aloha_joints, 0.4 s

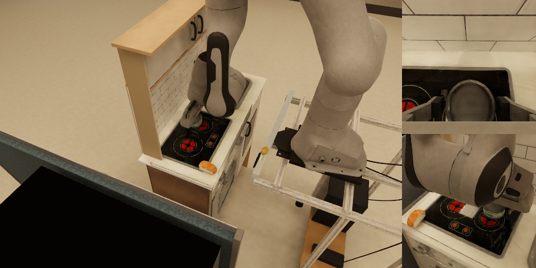R joints -5 41 -1 -146 -7 199 46, 438 -31 101, 22 1 -98, 1 -100 -1, 75. Camera 96 663 825, 28 -63 -73, -91 -41 0
[-0.094, 0.710, -0.015, -2.543, -0.123, 3.473, 0.794, 0.96]

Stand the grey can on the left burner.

[-0.095, 0.743, -0.016, -2.520, -0.129, 3.484, 0.789, 0.99]
